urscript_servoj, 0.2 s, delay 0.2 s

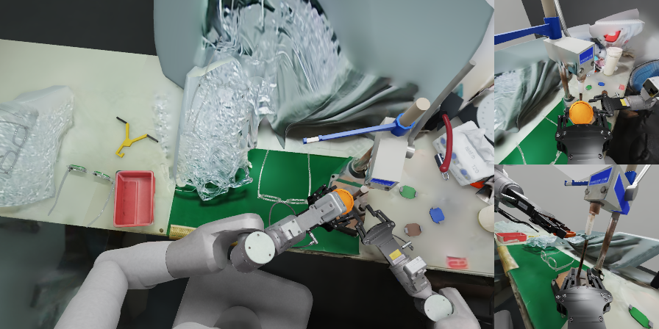R joints 24 59 -76 -75 50 -55 16, 416 -209 90, 63 78 3, 76 -62 18, 30. L joints -23 16 56 -117 -44 46 32, 404 -124 180, 67 -61 -42, -67 -74 -1, 60. Camera 195 28 1003, 27 8 -96, 30 -96 0
servoj([0.4261, 1.0314, -1.3277, -1.3163, 0.8808, -0.9628, 0.2777]) # right
rq_move(144) # right
servoj([-0.3960, 0.2821, 0.9758, -2.0342, -0.7764, 0.8083, 0.5549]) # left
rq_move(36) # left

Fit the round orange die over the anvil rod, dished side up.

servoj([0.3810, 1.0080, -1.2994, -1.3242, 1.0795, -0.8751, 0.3762]) # right
rq_move(147) # right
servoj([-0.3961, 0.2853, 0.9763, -2.0340, -0.7816, 0.8025, 0.5538]) # left
rq_move(81) # left
